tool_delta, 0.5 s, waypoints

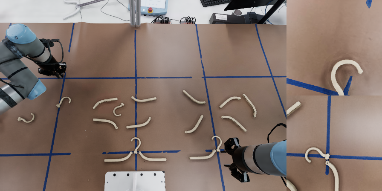R 334 642 -12, 0 100 -1, 6 -1 -100, 45. L -429 758 401, 0 100 0, 96 0 27, 17. Camera 798, 2 93 36, 100 -2 0

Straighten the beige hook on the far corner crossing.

R500500500500500500499 L494510517500500504483
